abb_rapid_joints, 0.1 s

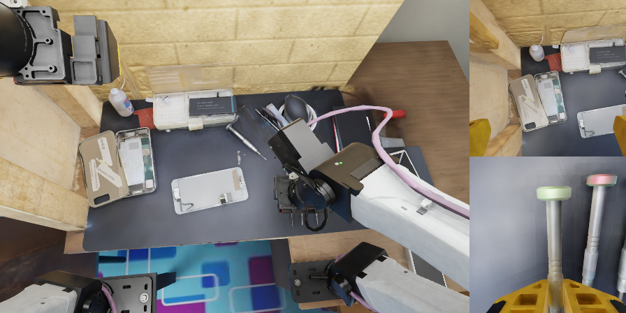R joints 29 68 31 -48 3 33, 159 -154 34, 12 0 -99, -7 -100 -1, 10. L joints -17 78 98 -82 -8 -13, 279 171 319, 49 0 -87, -2 -100 -1, 94. Camera 52 -4 570, 36 -7 -93, -8 -100 4
T_ROB_R: MoveAbsJ [28.5,67.7,31.3,-47.6,3.1,32.7], vmax, fine, tool0;
T_ROB_R: g_MoveTo 9.7;
T_ROB_L: MoveAbsJ [-16.8,77.8,98.4,-82.2,-8.3,-13.3], vmax, fine, tool0;
T_ROB_L: g_MoveTo 94.2;

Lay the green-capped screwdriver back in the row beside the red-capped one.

T_ROB_R: MoveAbsJ [29.1,69.4,28.3,-42.5,4.4,33.5], vmax, fine, tool0;
T_ROB_R: g_MoveTo 0.0;
T_ROB_L: g_MoveTo 94.4;
